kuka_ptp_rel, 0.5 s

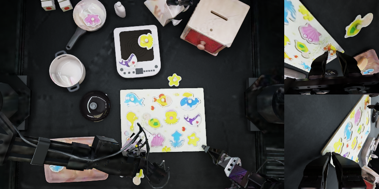R joints 66 12 50 -62 56 60, -152 -228 24, 39 63 -67, 36 57 74, 0. L joints -18 32 -3 0 61 21, -141 22 24, 1 1 -100, -79 61 -1, 25. Camera -12 3 677, 7 -2 -100, 1 -100 2

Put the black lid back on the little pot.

L: PTP_REL {A1 4.79, A2 -19.22, A3 24.02, A4 1.67, A5 -11.56, A6 -13.99}
L: GRIP(25.1)
